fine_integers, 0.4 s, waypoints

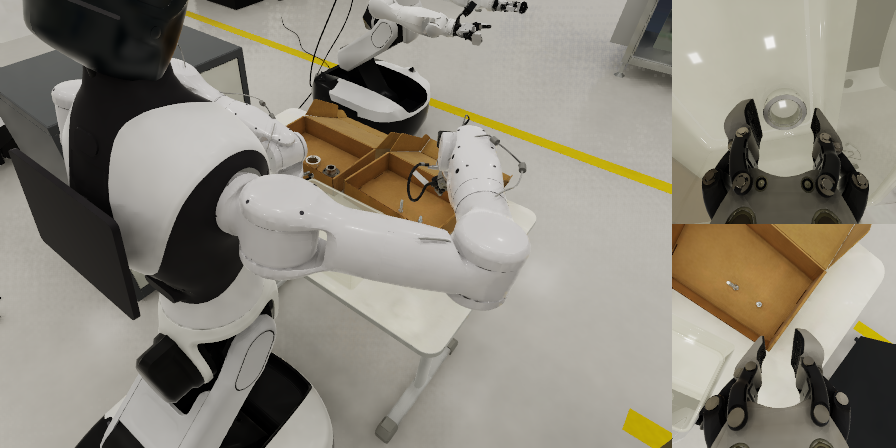R 528 -288 175, 46 25 -85, 47 -88 0, 33. L 299 32 22, -12 -15 -98, -98 20 8, 64. Camera -307 -582 879, 57 44 -69, 61 -79 0
52787,-28809,17466,-28096,-7068,-8015,3285,29922,3190,2153,18790,-22777,661,6388

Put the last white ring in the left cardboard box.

52783,-28804,17443,-28106,-7047,-8002,3424,29896,3178,2032,18805,-22769,647,6128
